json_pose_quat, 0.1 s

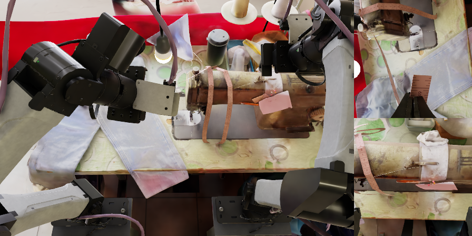R 275 -260 360, 43 3 -90, 2 -100 -2, 90. L 181 49 369, 37 -39 -85, -88 14 -45, 1. Camera -116 -2 835, 48 -2 -88, -2 -100 1
{"right": {"position": [0.275, -0.260, 0.360], "rotation": [0.013, -0.975, -0.006, -0.223], "gripper": 0.090}, "left": {"position": [0.181, 0.049, 0.369], "rotation": [0.024, -0.593, 0.755, -0.277], "gripper": 0.001}}

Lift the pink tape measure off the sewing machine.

{"left": {"position": [0.178, 0.071, 0.412], "rotation": [0.007, -0.651, 0.673, -0.352], "gripper": 0.000}}
